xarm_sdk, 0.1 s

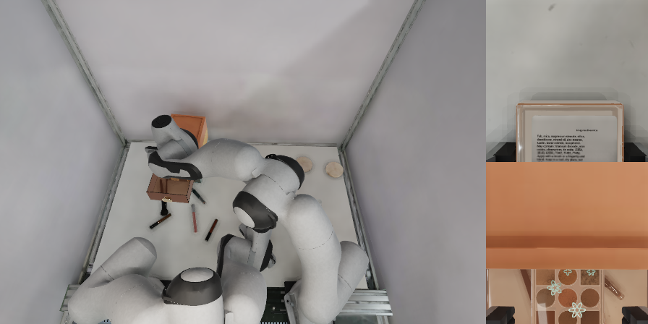R 476 232 197, 0 0 -100, -9 -100 -1, 75. L 187 -111 13, 0 0 -100, 80 60 0, 67. Camera -165 -30 1181, 56 -2 -83, 0 -100 2
right.set_servo_cartesian([475.9, 231.6, 196.7, -179.7, -0.2, -5.4])
right.set_gripper_position(819)
left.set_servo_cartesian([187.3, -110.8, 13.1, -179.9, 0.2, 127.0])
left.set_gripper_position(729)

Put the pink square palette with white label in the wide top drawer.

right.set_servo_cartesian([476.0, 225.9, 250.7, -179.9, 0.3, -5.3])
right.set_gripper_position(828)
left.set_servo_cartesian([186.4, -109.9, 13.1, -179.9, 0.2, 127.0])
left.set_gripper_position(687)
